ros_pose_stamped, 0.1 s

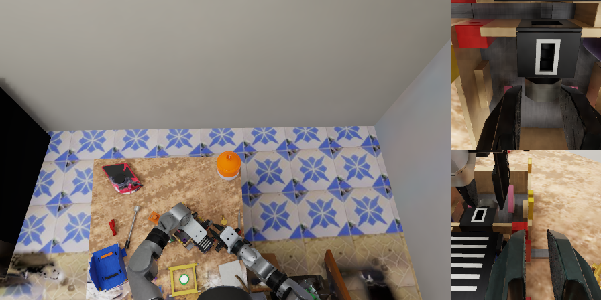R 305 33 63, 65 71 -27, 74 -67 0, 14. L 316 125 35, 0 -2 -100, -74 67 -1, 24. Camera 73 13 1146, 44 -3 -90, -3 -100 2
right_pose: {position: {x: 0.3046, y: 0.0334, z: 0.0630}, orientation: {x: -0.727, y: -0.322, z: -0.554, w: 0.246}}
right_gripper: {position: 0.0139}
left_pose: {position: {x: 0.3159, y: 0.1252, z: 0.0350}, orientation: {x: 0.404, y: -0.915, z: 0.009, w: 0.005}}
left_gripper: {position: 0.0245}

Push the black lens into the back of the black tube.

right_pose: {position: {x: 0.3042, y: 0.0346, z: 0.0677}, orientation: {x: -0.723, y: -0.320, z: -0.560, w: 0.248}}
right_gripper: {position: 0.0129}
left_pose: {position: {x: 0.3159, y: 0.1252, z: 0.0350}, orientation: {x: 0.403, y: -0.915, z: 0.010, w: 0.004}}
left_gripper: {position: 0.0387}
